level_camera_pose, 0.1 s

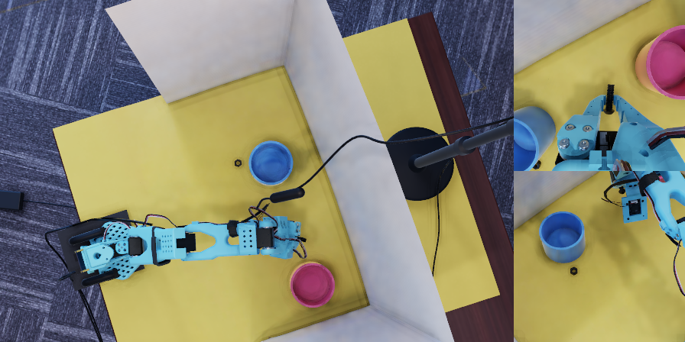R 69 1427 -16, 35 94 1, -14 6 -99, 8. Camera 1494, 0 100 7, 100 0 0
R517857246535594501486506401008

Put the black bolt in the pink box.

R517856246535594501486506401000
